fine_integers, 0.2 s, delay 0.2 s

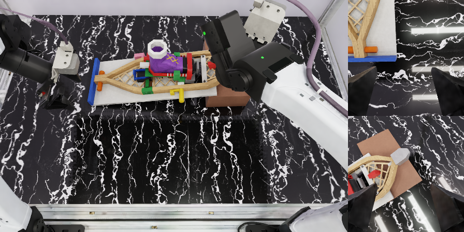R 387 -191 233, 75 -43 -50, -50 -87 0, 85. L 363 253 124, 0 -70 -71, -100 2 -2, 85. Camera -10 -11 724, 45 -1 -89, 0 -100 1
38741,-19051,23269,24304,-6535,14092,8508,36296,25263,12353,17442,-17880,7321,8493

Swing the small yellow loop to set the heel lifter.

done
